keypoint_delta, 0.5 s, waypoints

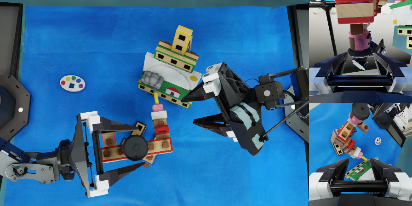R 89 544 112, -77 63 -8, -49 -51 71, 52. L -36 530 38, 95 25 17, -17 -4 98, 63. Camera 770, 1 97 23, 100 -1 0

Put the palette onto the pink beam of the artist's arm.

R500500500497498503502502497 L461474493500500504501500495
